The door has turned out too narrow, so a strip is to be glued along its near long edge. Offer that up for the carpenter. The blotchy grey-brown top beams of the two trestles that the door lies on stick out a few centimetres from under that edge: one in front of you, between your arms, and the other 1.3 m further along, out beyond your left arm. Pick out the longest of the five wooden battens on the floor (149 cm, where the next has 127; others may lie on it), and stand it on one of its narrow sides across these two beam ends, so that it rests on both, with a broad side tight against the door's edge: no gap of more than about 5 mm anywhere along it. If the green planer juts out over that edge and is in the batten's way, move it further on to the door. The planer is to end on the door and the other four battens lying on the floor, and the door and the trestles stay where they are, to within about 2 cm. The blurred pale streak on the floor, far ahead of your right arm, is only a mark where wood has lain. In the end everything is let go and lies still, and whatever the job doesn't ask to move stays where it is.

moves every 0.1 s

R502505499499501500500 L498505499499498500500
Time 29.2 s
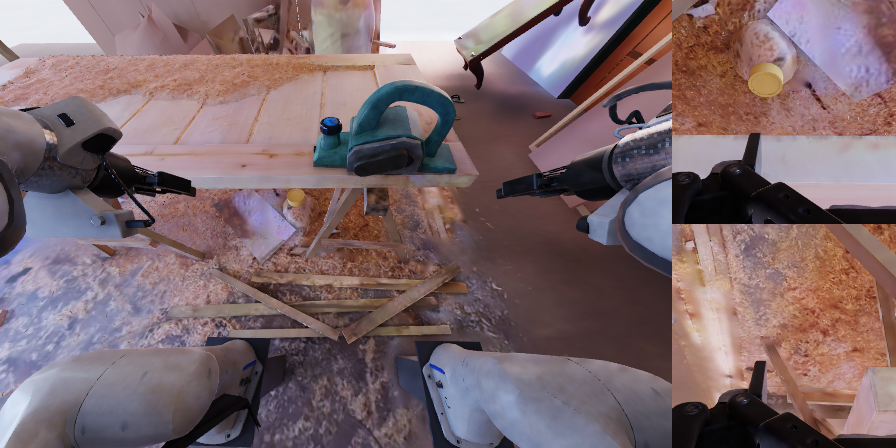C558 R597582319500588547400501499088e583539169 L407583321501588548400501501088e419538171

R505510499498502500500 L496509498498497499500
R511524498495504501500 L491521495495493498500
R518536497493506502500 L487531492493489497500
R527552495490509502500 L482546489490483496500
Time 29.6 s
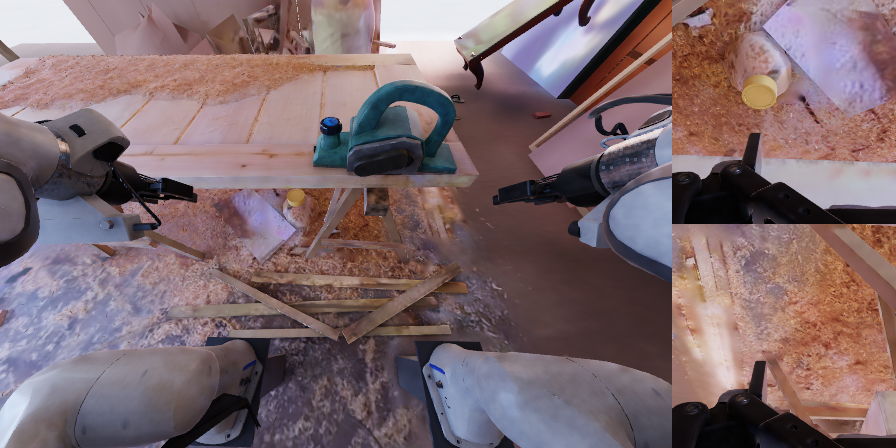C558 R599588318500590543400499501088e582536171 L405589319500590543400502495088e421537173

R534562496488511502500 L478556486488479495500
R538570496486512502500 L475563485487477495500
R540574497485513502500 L473566486486476496500
R541575497485513502500 L473567487486475496500
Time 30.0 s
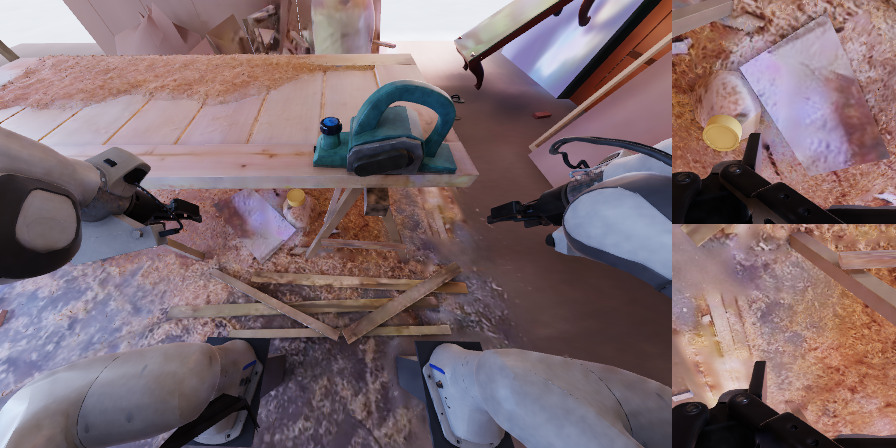C558 R608608315500596530401497512088e580528181 L398608314498595530404507474088e427531179

R541576497485513501500 L472567488485475496500
R540576497484513501500 L472568488485475496500
R540577497484513502500 L471568488485475496500
R535578497485514502500 L473570489485476497500
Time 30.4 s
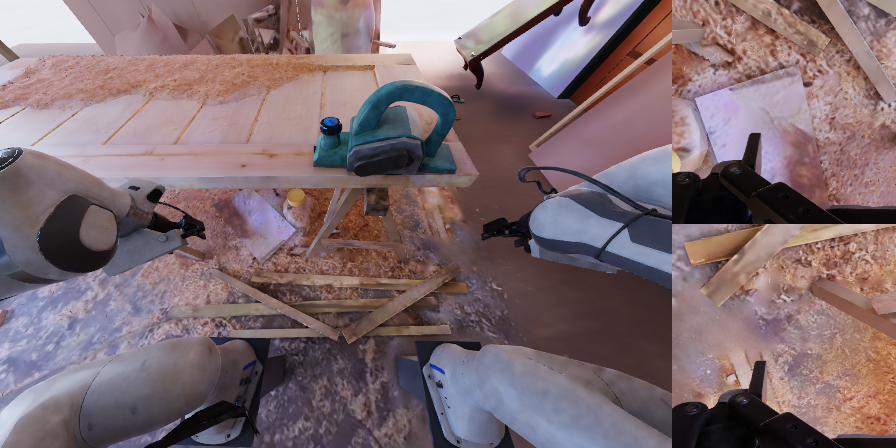C558 R617631312500599515403496525088e582516201 L391628308499599515414506450088e428521194

R533578497487514501500 L475571489486477497500
R525579498489514500500 L480574491487480498500
R518580498491515499500 L484577492489482498500
R510582497494515499500 L490581493492485499500
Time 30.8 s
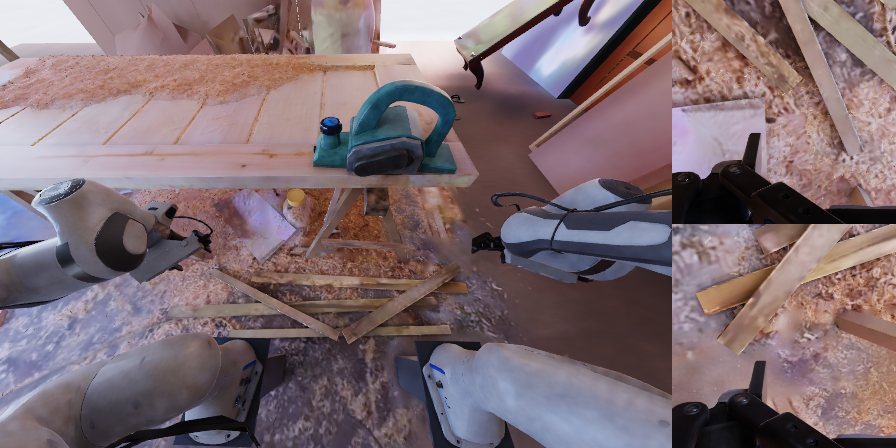C558 R622654310500600505408498538088e589511228 L385649304500600504425503434088e423512217

R504583496496516499500 L495584494494487499500
R499585495497516500500 L499586495495488499500
R494586494498516500500 L501587495496488499500
R491587494498515499500 L503588496496489500495
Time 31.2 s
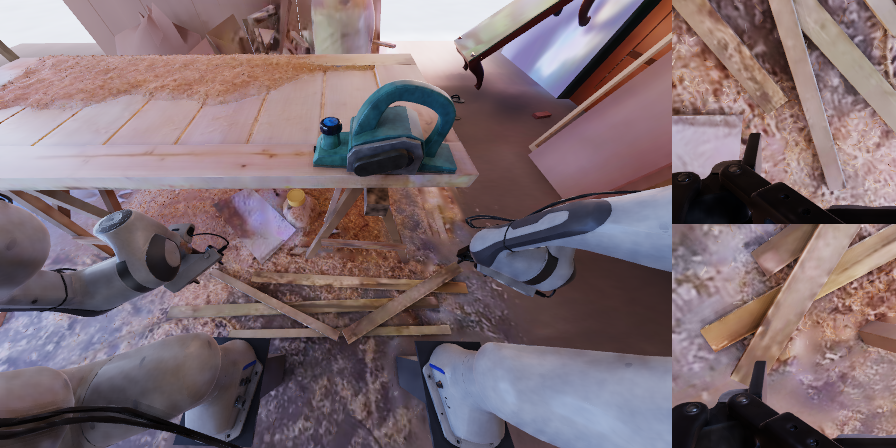C558 R621677307500600503416498554088e596516256 L385672301502600500434501425087e412513247

R493588494498514499500 L503589497496491500495
R496589495498514500500 L502591499496492500495
R497590496498515501500 L501593500497492499500
R496591498499517501500 L500594500498492499500
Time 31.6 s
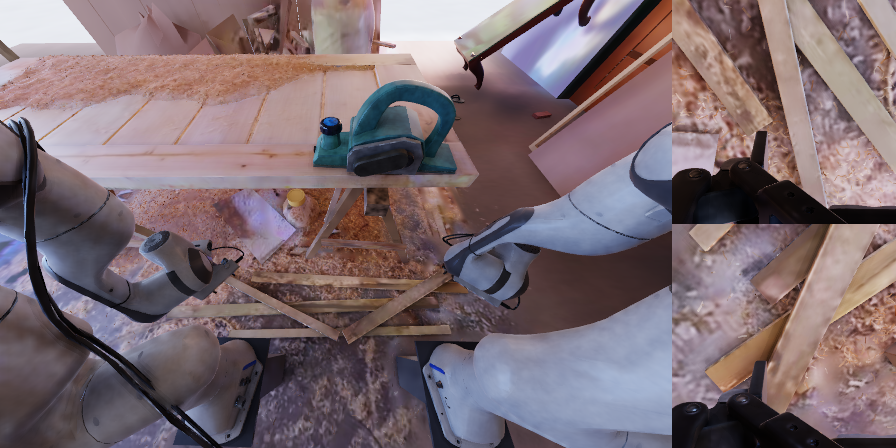C558 R618697304501600500422500563088e605530280 L387692298501600497440498420081e401524274

R494592498500518500500 L501595500498491498500
R492592498500518500500 L503595499499491499500
R492593498500518500500 L505595500499490499500
R492592498500518500500 L506594501499490499500
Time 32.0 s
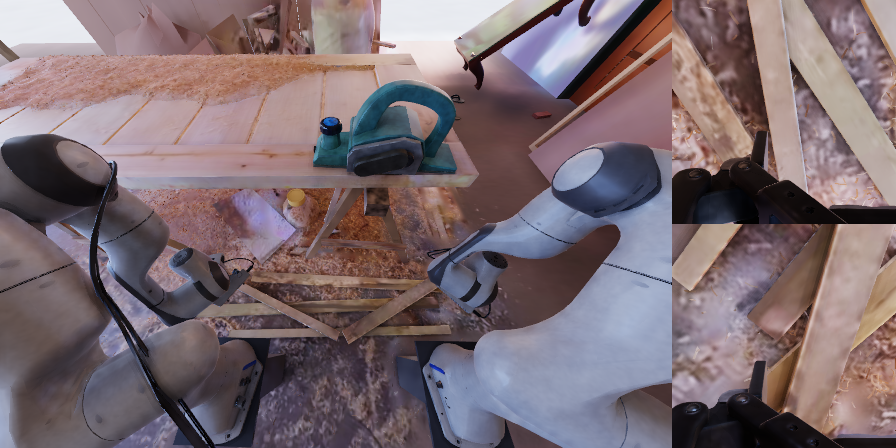C558 R616722301500600498433501574088e617555297 L387717295503600494446496416081e384549293

R493591498501518500500 L506594501500489499500
R489588499501517499500 L507591503500489500500
R485585500500516499500 L508590503500490501500
R475577503499513499500 L515585506499491501495
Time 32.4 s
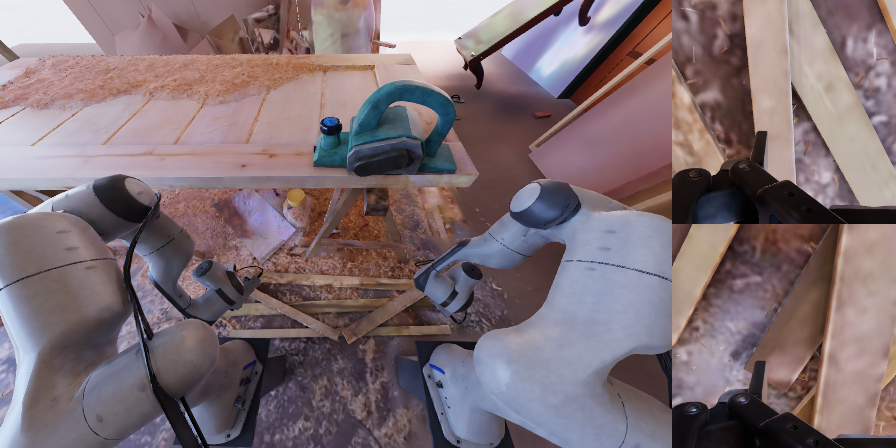C558 R611749298498600496446503584088e620584304 L391745293506599491455495411080e378579301

R467570506499510498500 L521580509499492501495
R462556510498507497500 L525567513498495502500
R459545511498504497500 L528556515498496503500
R467531511498503497500 L525540514498497503500
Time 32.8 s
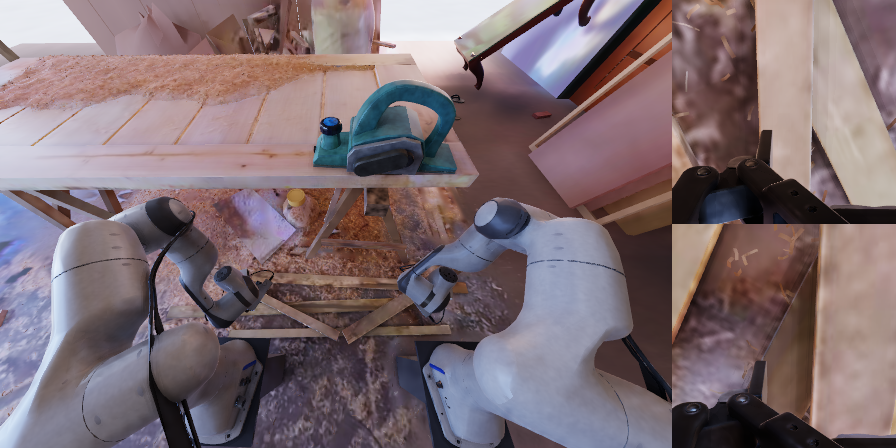C558 R599765298499600494451505587088e612601308 L398764294506599489458493409076e382598305

R475521510499502498500 L521528513498498503500
R488512507 L512516510499498502500
R497506505e486502503 L504508508
R502503503e493498502 L500503506
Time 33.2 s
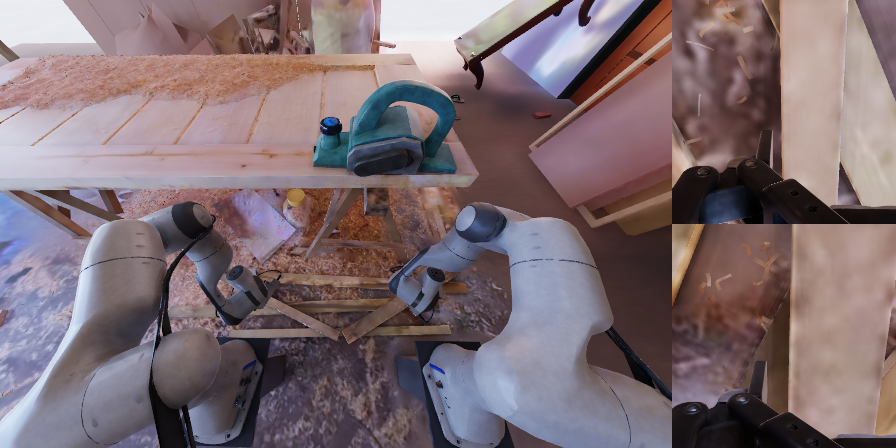C558 R594769300500600494452505587088e604605309 L402769296504599489458492410076e389604307

R503501502 L498501504
R503500501 L499500503
L499500502
L500500502
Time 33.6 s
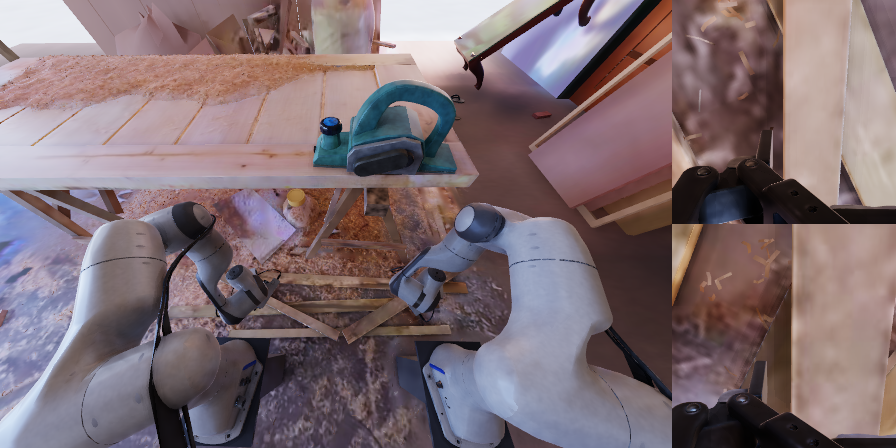C558 R595769300500600493453506588088e604605310 L402769297504599489459491409076e389604307

R500499502
R500498501
R500497501
R500497501
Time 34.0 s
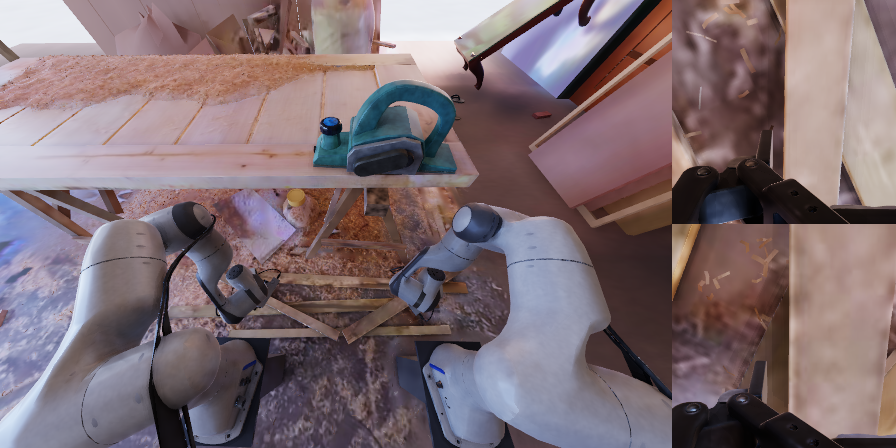C558 R595770300500600493453506588088e602605310 L402770297504599488460491409076e390604307

R500498500
R500498499
R500499498
R500499498
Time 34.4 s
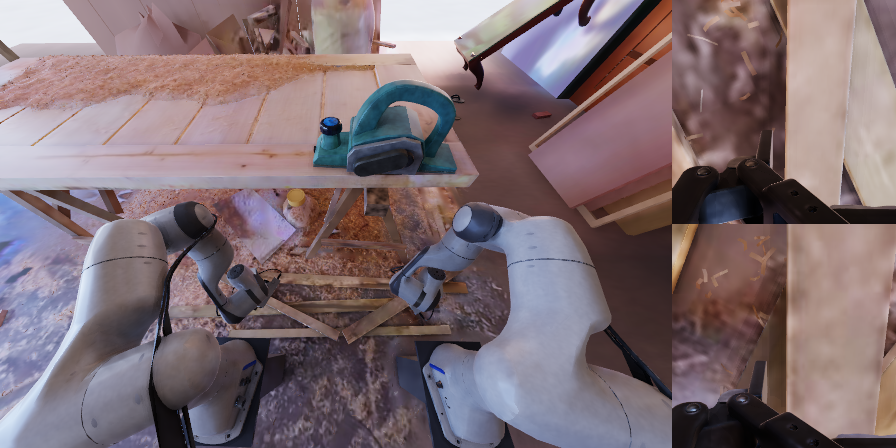C558 R595769301500600493453506588088e602605310 L402770297504599488460491409076e390604308

R500499498
R500499498
R499499498
hold
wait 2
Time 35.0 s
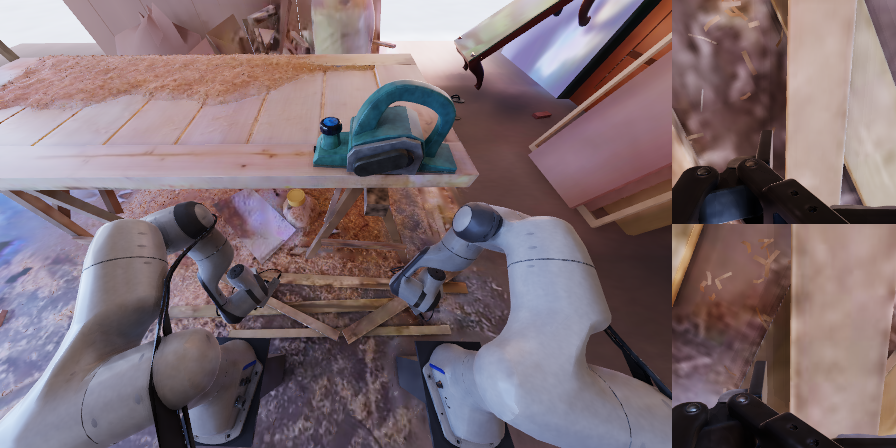C558 R595769300500600493453507588088e602605310 L402769297504599488460491409076e390605308

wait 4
R500504500 L499503499
R500507500 L499507499501500500500
R500517500502500500500 L499517499503500500500
R500527501504500500500 L499527499505500500500
R501537501505500500500 L500536500507500500500
R503544502507501499500 L500543501509501500500
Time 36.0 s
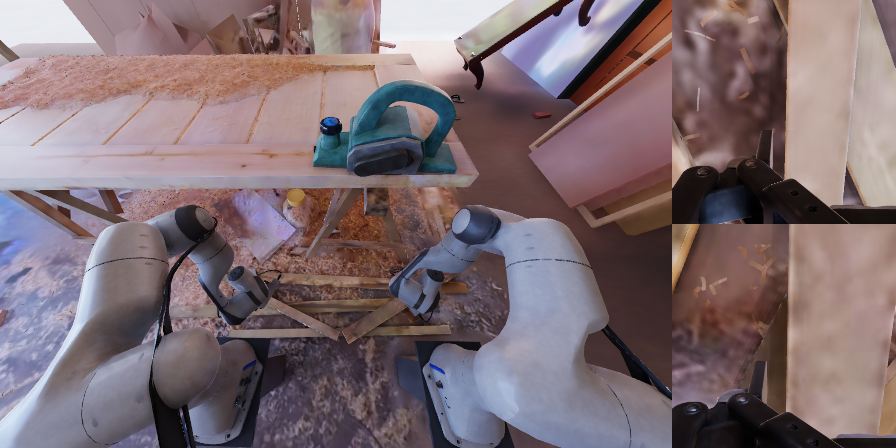C558 R593773300499600494451505587088e603608309 L402773297504599490461492408076e389608306

R504541502507502499500 L501540501509501499500
R505536502507502498500e500541488 L502534503508501499500
R504527503505502498500e498530491 L502524504507501500500e493529487
R504519505504501498500 L503516506506501500500
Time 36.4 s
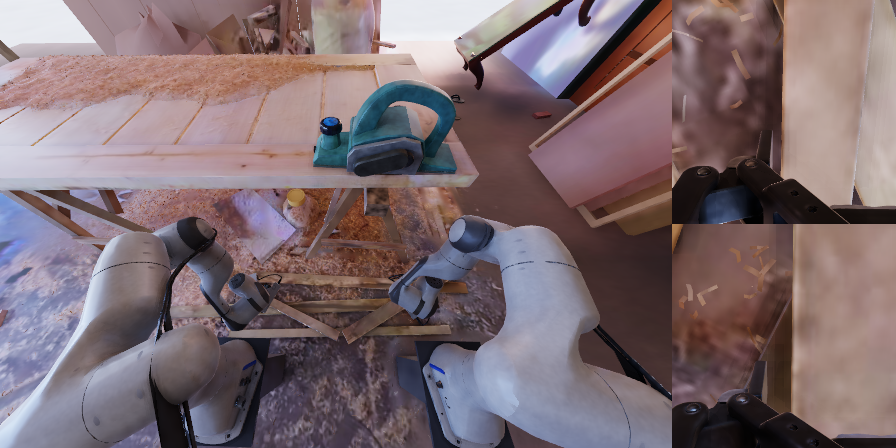C558 R594780299498600497452502588088e604616307 L401781296505600494461496408076e386617303

R503513506504501498460 L503510506505501500460
R503510507504500498460 L502508504504501500460
R503509505503500498460 L501507503504501501460
R502509503503500498460 L501507502503501501460
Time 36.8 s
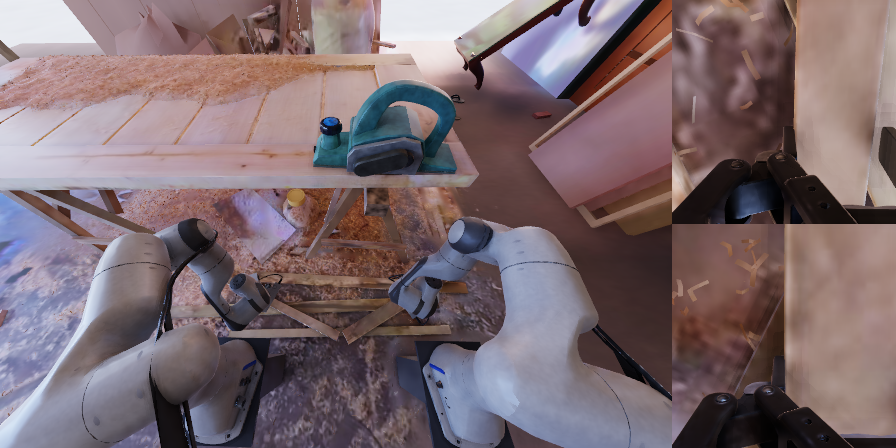C558 R594780300499600498452501588068e604617306 L402781298505600496460499408048e386618302

R502509501502501499460 L501506500502500500460
R502509501502501499460 L500506496501500500460
R502509501502501499460 L500506496501500500460
R502509501 L500506496501500500460
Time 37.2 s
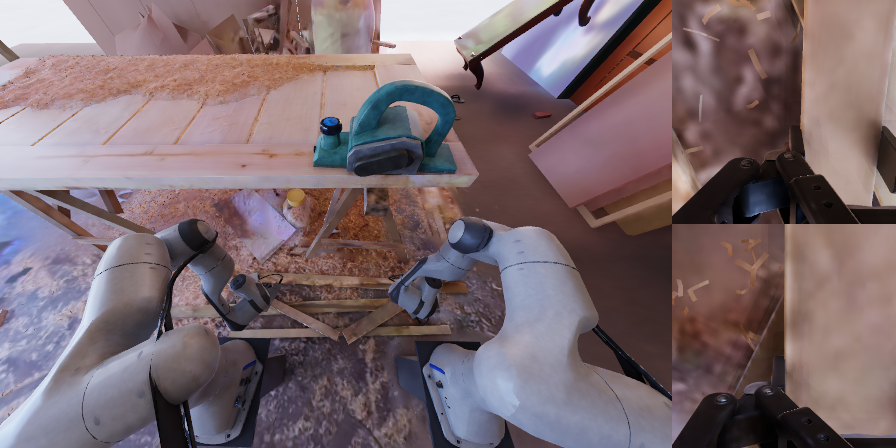C558 R594780300499600498452501588068e604617307 L402781298505600497460499408044e386618302

R502509501 L500506496
R502509501 L500506496
R502509501 L500506496
R502509501 L500506496
R502504501 L500501496
R502499501 L500496496
R502485501499501499490e493484506 L500482496497500500490
R502471500497501499490e489468511 L500468496494500500490e512462517
R502464500495500499490 L500461495491500500490
R501460499493499499490 L499457496490501500490
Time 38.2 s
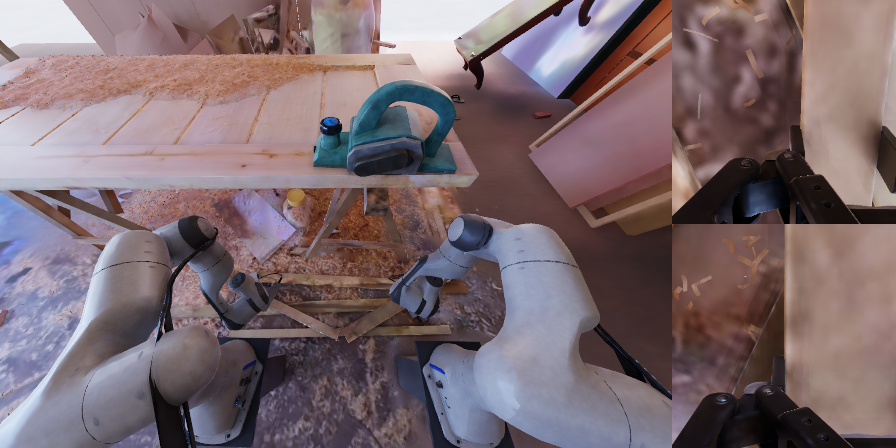C558 R595777301499600497453502588068e603613308 L402778298505600495461497408044e387615304

R500467498494499499490 L500462497491501500490
R500475497496500499490 L500470496494500501490
R501483495497500499490 L500478494495500501490
R502489493497500499490 L500484492496500501490
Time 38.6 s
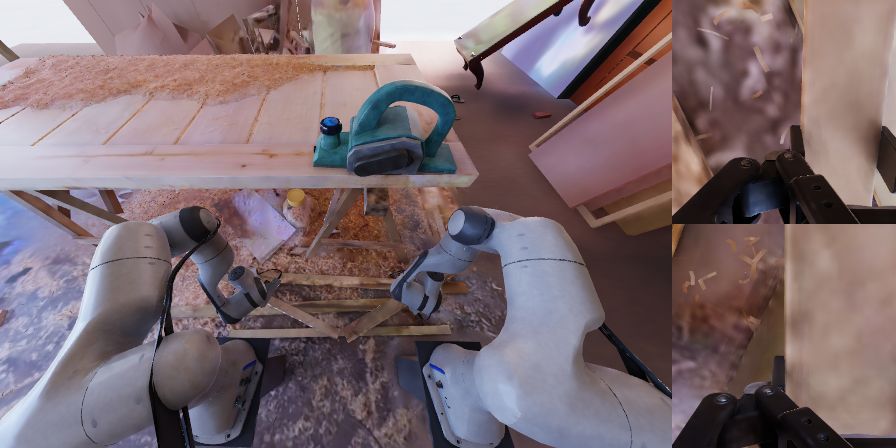C558 R594772302499600495452504588068e600607310 L402773299505599491460494409044e391608307

R503492494497500499490 L499487491496500500490
R503492496 L499487493497500500490
R502492498 L499488496
R501493500 L500490499
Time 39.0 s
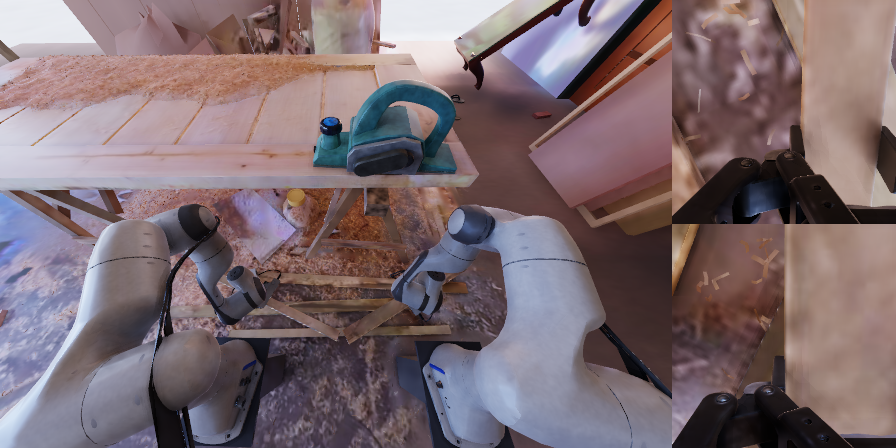C558 R595771300500600493452506588068e600606310 L402771297505599489461491408044e391606308

R500495500 L500494501
L501497501
L500501500
R501502499 L500503499
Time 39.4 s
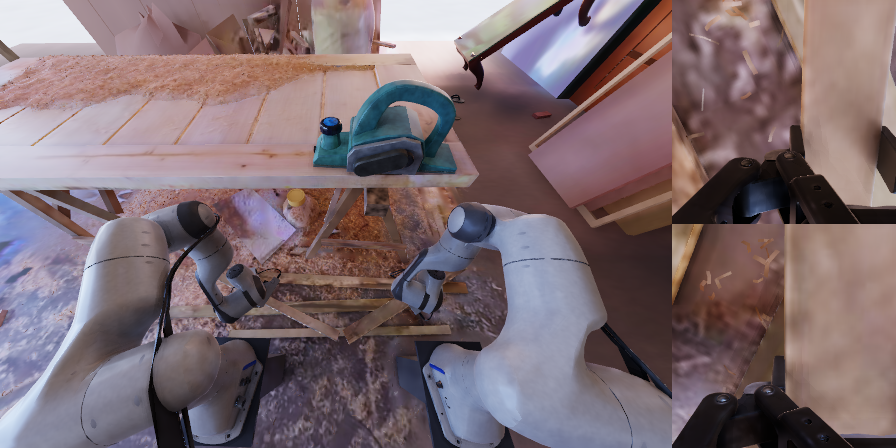C558 R595769300500600492452507588068e599604311 L402769297505599488460491409044e392603308

R501503500 L499503499
R500503501 L499503500
R500503501 L500503500
R499503501 L501503501
R499503501 L501503501
R503503505501502500490 L496504501500499500490
R507503509501503500490 L491504502501498500490
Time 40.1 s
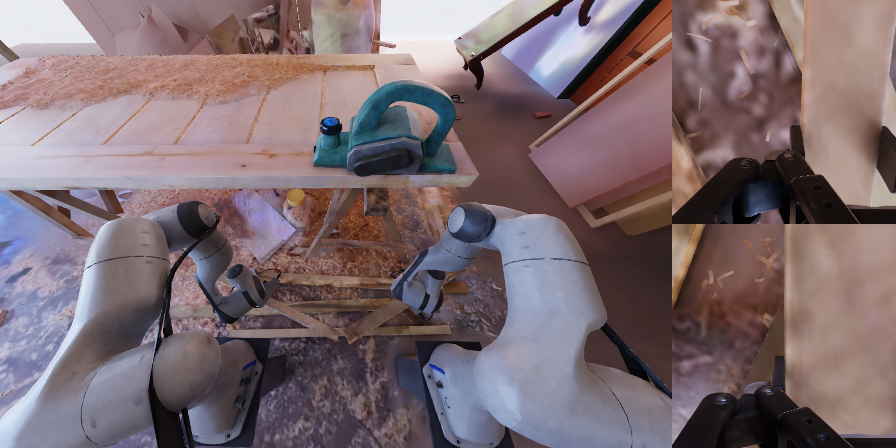C558 R595769300500600492453507588068e599604311 L402769297504599488460490409044e391603308

R519504519501507500490 L477504505501496501490
R529504529502511500490 L465505507502493501490
R541504541503515500490 L449505510503490501490
R550503550503518501490 L438505512504488501490
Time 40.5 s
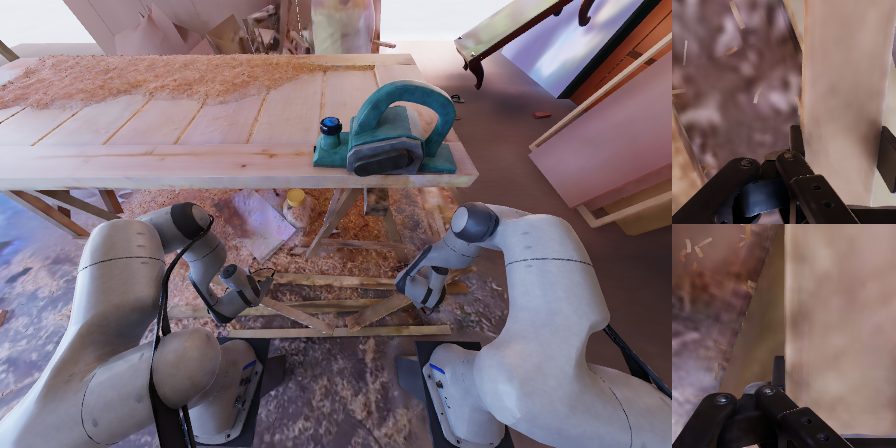C558 R603770307501600493461507592068e602603310 L391770298502599489467490406044e386603306

R555503555503520501490 L430505514504487500490
R557503557503521501490 L426504515505488500490
R557504557504521500490 L425504517505489500490
R555505556504521500490 L425503518505489500490
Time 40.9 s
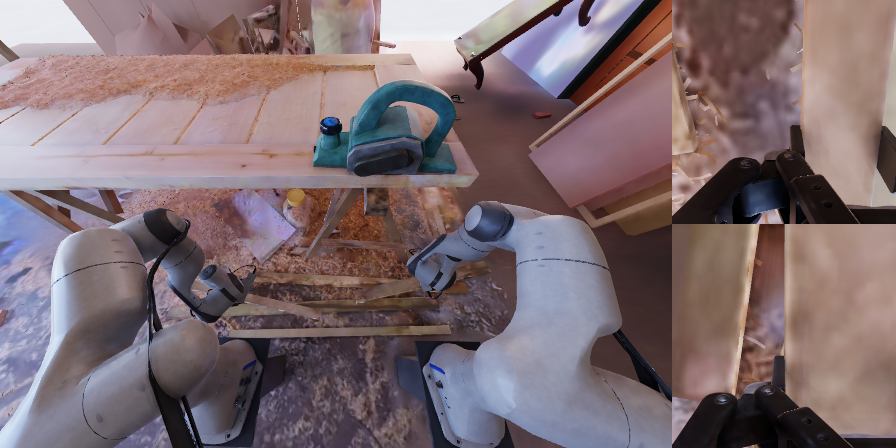C558 R620770324500600496481504598068e609602309 L369771301502600493482493402044e374603299

R552508553504520500490 L426502518505489500490
R550511551503519500490 L426502518505489501490
R543520543503516500490 L430505517505490501490
R537528536503513500490 L434509515504491501490
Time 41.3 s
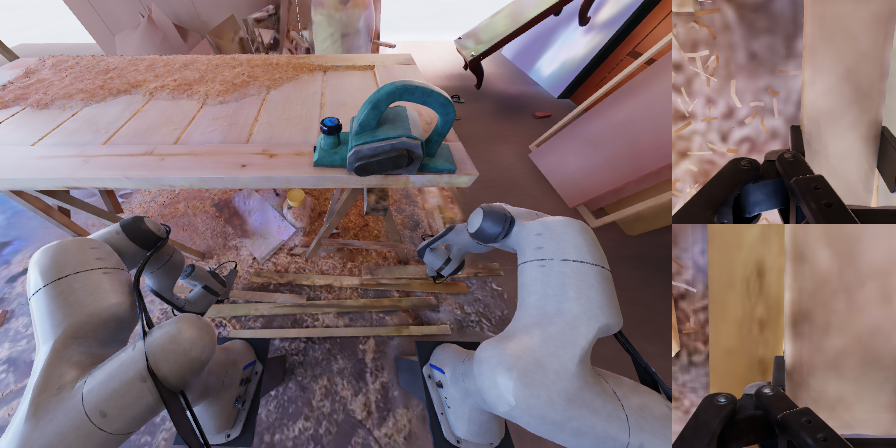C558 R633770338499600498499502600068e611604308 L348772305501600497495497400044e365604292

R525538523502509500490 L446517513504493501490
R517545513502505499490 L456525510503494501490
R511545506502503499490 L472535507503497501490
R508543503 L483541505
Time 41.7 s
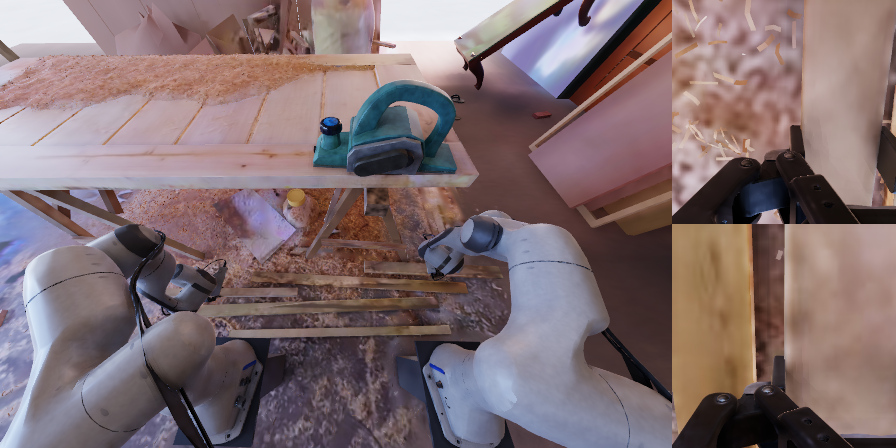C558 R637779342499600498504502600068e611613306 L336775307501600499501499400044e362608288

R507535503 L490541503
R507528505 L493538502
R508521506 L492531502
R508517506 L491524503
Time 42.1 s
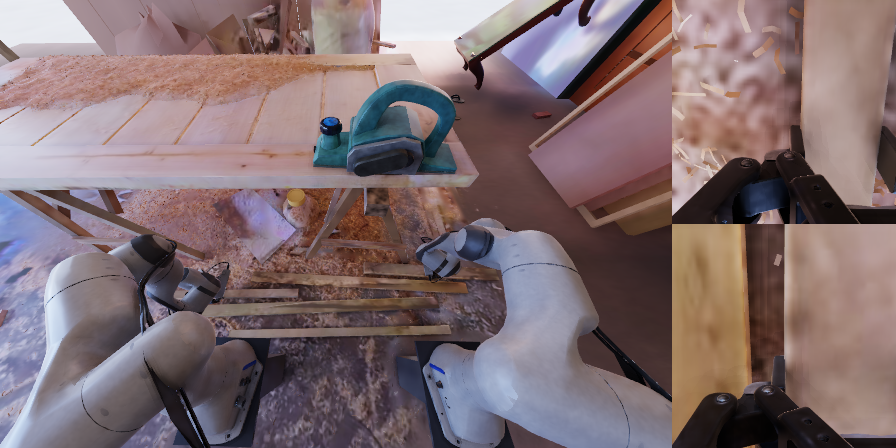C558 R637786342499600499505501600068e610620303 L336784307501600499502499400044e364617286

R507513504 L491518503
R507511503 L491514503
R507510502 L492511502
R507509502 L493510501
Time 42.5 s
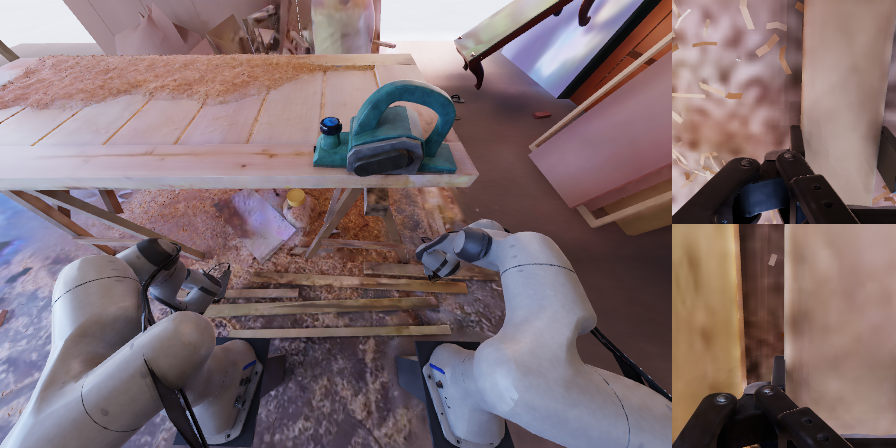C558 R637787342499600499505501600068e610622303 L335787308501600500502500400044e364620285

R507509502 L494509500
R507509502 L494509500
R507509502 L494509500
R507509502 L494509500
R507509502 L494509500
R507509502 L494509500
R507509502 L494509500
R507509502 L493509500
R503505501 L497505500
R500501500 L500501500
R500501500501500499516 L500501500500500501522
R500501500501500499516 L500501500500500501522
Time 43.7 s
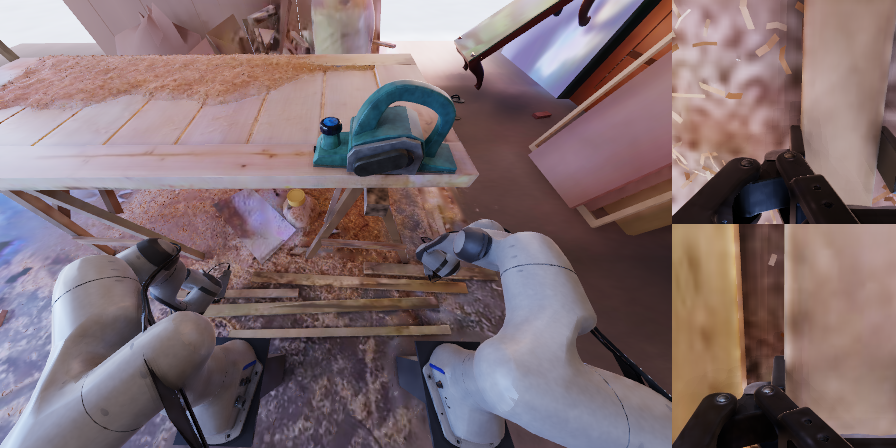C558 R637787342499600499505501600071e610622303 L335787308501600500502500400048e364620285

R500501500501500499516 L500501500500500501522
R500501499501500499511 L500501500500500501515
R501503497 L500501499500500501505
R501503496
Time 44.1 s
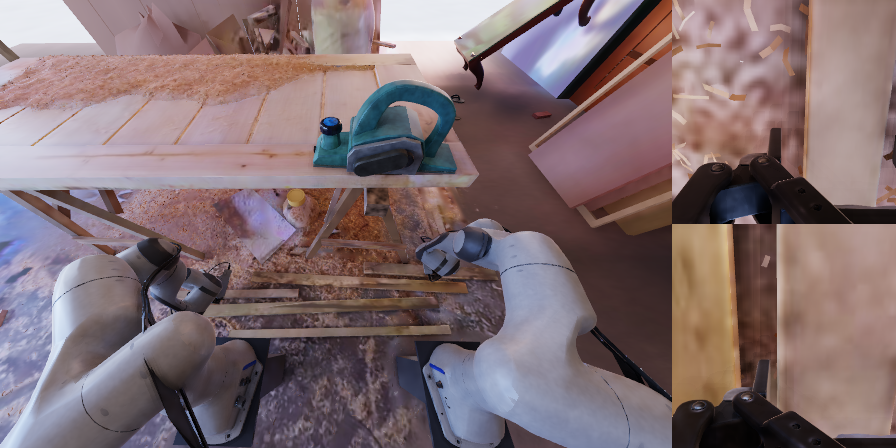C558 R637786343499600499505501600084e610621303 L335787308501600500502500400066e365620286

R501503496 L499501498
R501503496 L499501497
R501503497 L499501497
R500503499 L500501497
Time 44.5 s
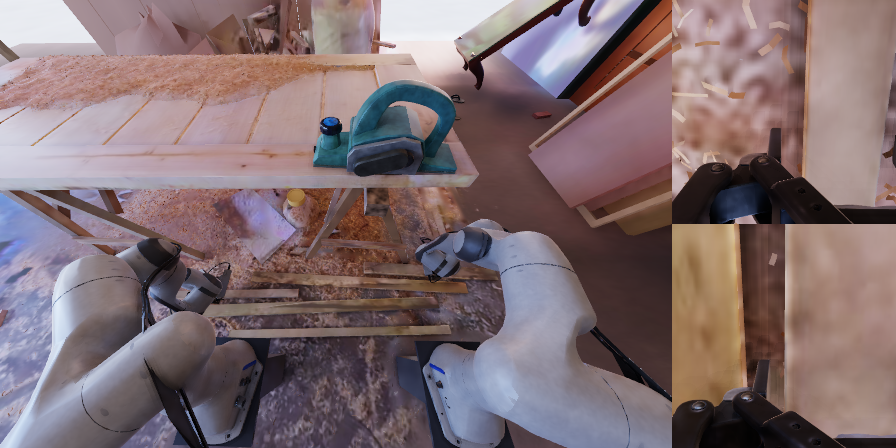C558 R637787342500600499505501600084e610622303 L335787308500600500502500400066e364620286

L500501498
hold
R500496502 L501497500
R501492501 L501493501
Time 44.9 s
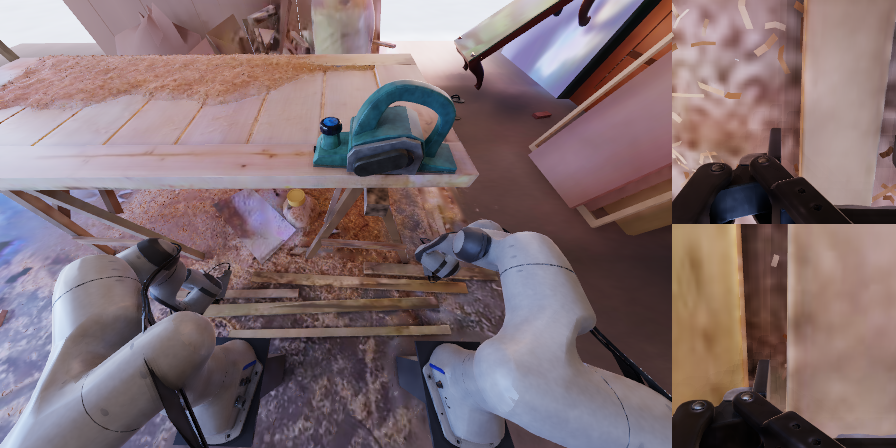C558 R637787342500600500505500600084e610621303 L335787307500600500502500400066e364620286

R501479500 L506486500
R501467497 L512478501
R501446494499500502500 L526472501499500499506
R502429492498500504500 L538467501498500499506
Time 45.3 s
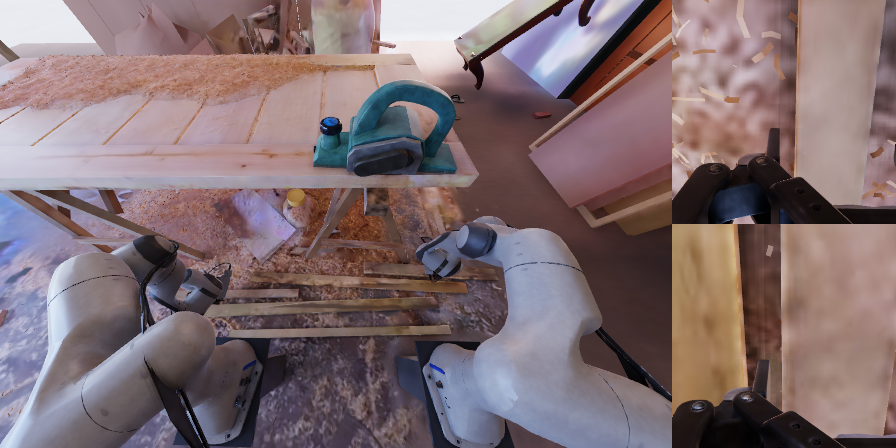C558 R638781343502600501506499600084e611615305 L338783307498600500502500400070e365617287

R502412488498499506500 L555469501498499499507
R503400484498499507500 L567473499497499500500
R502392480498498508500 L578479496496498500506
R501388476497498509500 L582484494496498501500
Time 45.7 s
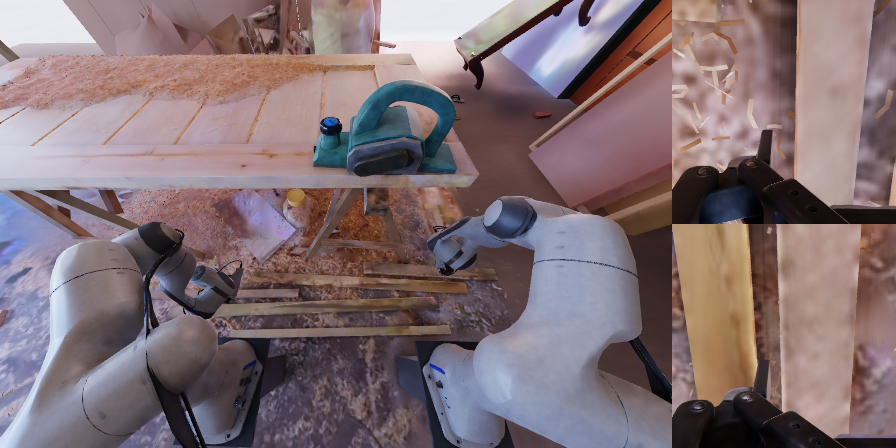C558 R642757343498600502508498600084e617592306 L357778307498600498502499400077e370611295

R499387473497498509500 L583487494496498501505
R497387472496498510500 L582488494496498502500
R496388473497498510500 L579489492496498502500
R496389473497497510500 L578491491496498502500
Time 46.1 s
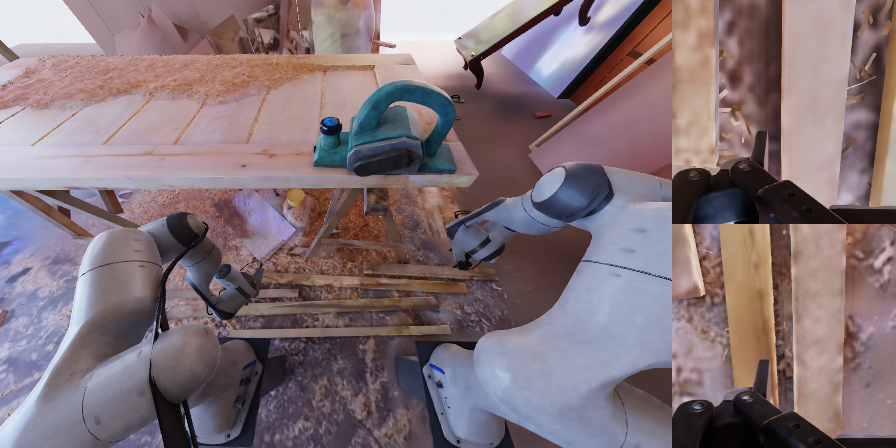C558 R644728339492600501509500600084e620564299 L382776306497600495502495400081e384611303

R498390473497497510500 L577493488497498501500
R500391473497497509500 L576496486
R501391474497497509500 L575498482
R501392474498498509500 L575501478e553513510
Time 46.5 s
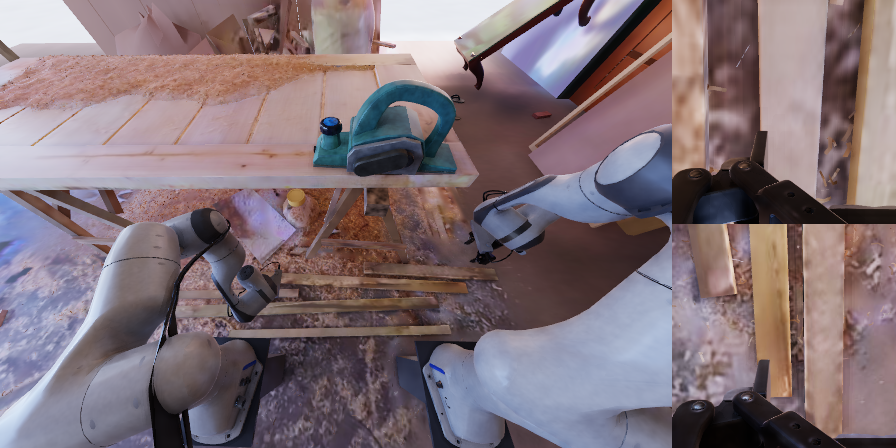C558 R647699335485599499508502600084e615540286 L407775302497600494503494400081e398612309

R501393475498498508500 L575502477e560514509
R501394476499499508500 L575503477500499502500
R497396478499499507500 L575504479
R494397480498500506500 L574505480
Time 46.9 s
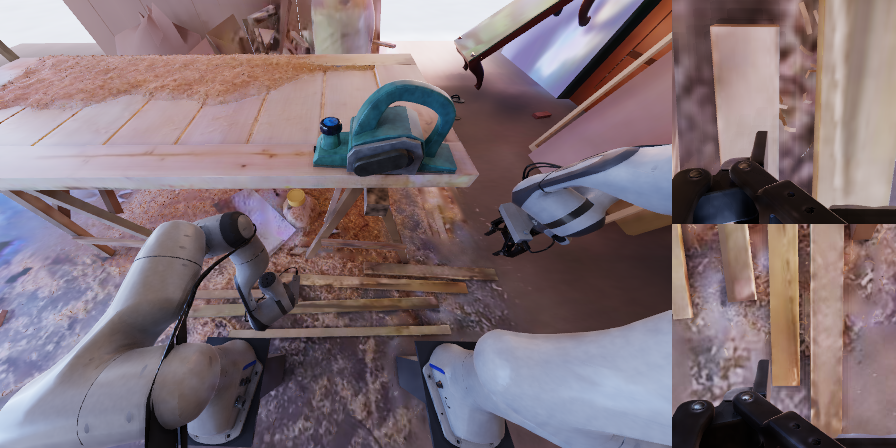C558 R649670331478598499507503600084e608523268 L430775295498600494502494400081e416615310

R486400484498500504500 L564509483e574511494
R479402488 L556513488502498502500e572511489
R469405492499500500500 L542517495502498503500
R461408495499500498500 L533520498501498502500
